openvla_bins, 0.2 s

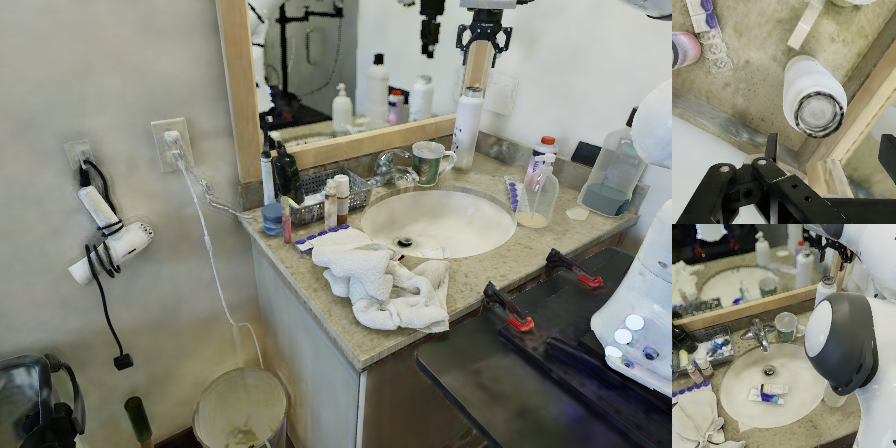R 404 -450 1110, 0 85 52, -88 -25 40, 75. Camera 505, 1 -85 -52

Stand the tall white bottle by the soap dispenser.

128 130 129 128 128 128 218
